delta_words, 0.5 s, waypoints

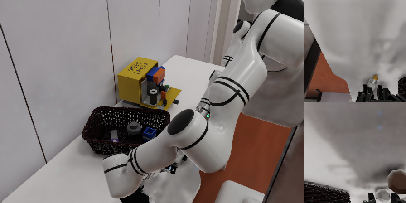R 99 707 667, -50 53 -69, 81 0 -59, 35. L 56 675 597, 40 65 65, -85 0 53, 25. Camera 731, 0 58 81, 100 0 0

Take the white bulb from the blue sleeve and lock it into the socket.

R left 4 down 7 near 8 tipaway 0 close 35 L right 0 tipaway 0 open 1
